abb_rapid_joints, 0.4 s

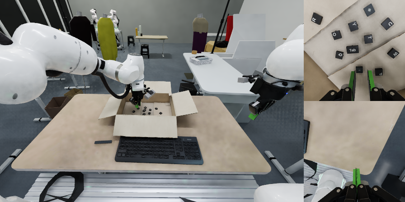R joints -1 -44 -9 -148 -6 104 -24, 314 -474 214, 0 0 -100, 34 -94 0, 0. L joints -27 26 -5 -97 4 124 91, 574 68 54, 0 0 -100, -85 52 0, 25. Camera -53 -23 574, 79 -1 -61, 0 -100 2
T_ROB_R: MoveAbsJ [-1.2,-43.9,-8.9,-148.5,-6.2,104.1,-23.8], vmax, fine, tool0;
T_ROB_R: g_MoveTo 0.0;
T_ROB_L: MoveAbsJ [-27.0,26.4,-5.4,-97.1,4.1,123.8,90.5], vmax, fine, tool0;
T_ROB_L: g_MoveTo 25.5;

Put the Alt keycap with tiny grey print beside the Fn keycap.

T_ROB_R: g_MoveTo 0.4;
T_ROB_L: MoveAbsJ [-26.8,27.9,-5.3,-96.2,4.2,124.4,91.2], vmax, fine, tool0;
T_ROB_L: g_MoveTo 25.0;
